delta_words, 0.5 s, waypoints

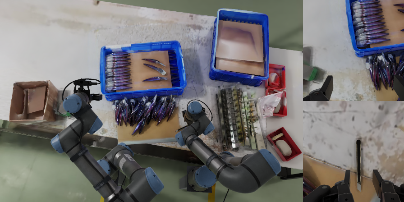R 243 1533 463, 0 100 1, 43 1 -90, 35. L -336 1179 517, 0 86 52, 100 2 -4, 88. Camera 1629, 0 93 38, 100 0 0

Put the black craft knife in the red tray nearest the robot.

R left 5 down 65 near 3 tipaway 0 close 1
